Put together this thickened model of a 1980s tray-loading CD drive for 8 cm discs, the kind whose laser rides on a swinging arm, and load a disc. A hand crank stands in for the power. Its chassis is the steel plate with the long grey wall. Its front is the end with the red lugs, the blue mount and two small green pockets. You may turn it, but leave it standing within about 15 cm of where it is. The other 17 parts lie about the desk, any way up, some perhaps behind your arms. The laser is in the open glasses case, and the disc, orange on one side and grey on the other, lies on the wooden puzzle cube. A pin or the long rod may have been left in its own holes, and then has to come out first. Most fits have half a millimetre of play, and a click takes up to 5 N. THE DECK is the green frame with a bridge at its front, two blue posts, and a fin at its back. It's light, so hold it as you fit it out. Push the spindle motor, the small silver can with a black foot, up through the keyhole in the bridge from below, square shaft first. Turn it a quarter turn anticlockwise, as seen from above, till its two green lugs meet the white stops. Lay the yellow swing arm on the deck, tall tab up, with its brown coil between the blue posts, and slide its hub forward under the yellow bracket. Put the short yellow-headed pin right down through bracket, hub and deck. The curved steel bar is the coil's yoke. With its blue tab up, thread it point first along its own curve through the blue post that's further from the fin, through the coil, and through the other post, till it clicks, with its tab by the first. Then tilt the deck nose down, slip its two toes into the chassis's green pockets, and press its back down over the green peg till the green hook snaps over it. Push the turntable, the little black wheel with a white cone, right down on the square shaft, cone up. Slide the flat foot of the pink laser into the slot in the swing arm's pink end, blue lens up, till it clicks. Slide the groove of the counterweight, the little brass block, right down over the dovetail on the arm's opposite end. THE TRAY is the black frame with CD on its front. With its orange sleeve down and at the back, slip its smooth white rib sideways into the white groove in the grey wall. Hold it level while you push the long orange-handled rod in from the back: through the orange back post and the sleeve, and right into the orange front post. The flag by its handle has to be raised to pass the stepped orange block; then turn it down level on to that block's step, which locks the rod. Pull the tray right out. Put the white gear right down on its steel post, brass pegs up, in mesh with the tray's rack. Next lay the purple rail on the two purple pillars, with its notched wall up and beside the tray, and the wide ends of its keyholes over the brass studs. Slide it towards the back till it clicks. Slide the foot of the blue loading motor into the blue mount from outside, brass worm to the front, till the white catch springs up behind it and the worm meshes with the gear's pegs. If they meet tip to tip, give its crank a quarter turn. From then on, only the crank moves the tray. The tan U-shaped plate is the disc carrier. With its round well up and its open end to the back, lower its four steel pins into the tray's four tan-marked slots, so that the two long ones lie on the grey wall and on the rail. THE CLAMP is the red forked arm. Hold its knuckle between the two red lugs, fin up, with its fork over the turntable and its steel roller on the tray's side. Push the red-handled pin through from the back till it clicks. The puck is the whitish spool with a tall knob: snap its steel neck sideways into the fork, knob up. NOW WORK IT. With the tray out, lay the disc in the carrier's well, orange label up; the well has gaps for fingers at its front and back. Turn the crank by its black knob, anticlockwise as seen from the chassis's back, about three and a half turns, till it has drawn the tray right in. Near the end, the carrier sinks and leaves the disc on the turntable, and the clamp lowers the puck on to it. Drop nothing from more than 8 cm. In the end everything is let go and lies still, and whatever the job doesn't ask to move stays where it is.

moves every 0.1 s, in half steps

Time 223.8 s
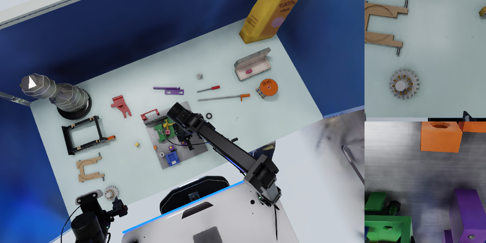C581 R495733274473596491537502407006 L434696212484588544594500535079

R485492494497498507494
R489492496498500506494
R491492496498500506494
R491492496498500506494
R491494496498498506494
R491494496498498506494
R491494496
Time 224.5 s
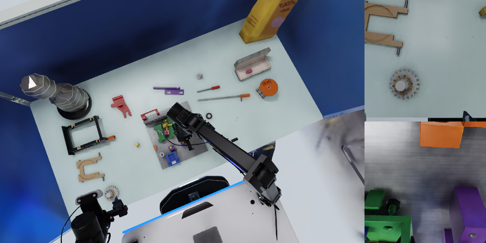C581 R495733273473596491537502407006 L434696212484588544594500535079

R491494496
R491494496
R491494496
R491496496
R496494500499500502494
R503492503
R503494503500502500494
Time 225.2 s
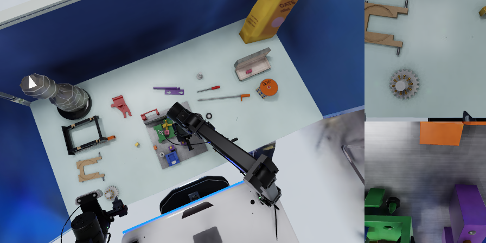C581 R495732273472595490537501407006 L434696212484588544594500535079

R503494503
R503496503
R503496503
R503496503
R503498503
R505498504
R503498503
R503498503
R503498503
R503500503
R503500503
R503500503
R505500504
R505500504
R503500503
R503502503
R503502503
R503500503
R503500503
R503500503
R503502503
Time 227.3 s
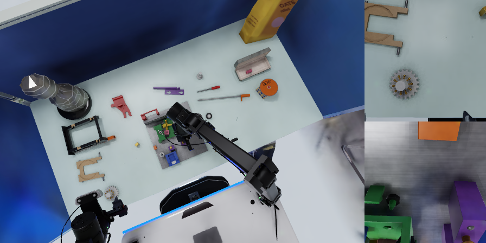C581 R495732273472595490537501407006 L434696212484588544594500535079

hold
R501506503498500506495
R503512503495500513495
R501512503494500515495
R502514501493500517495
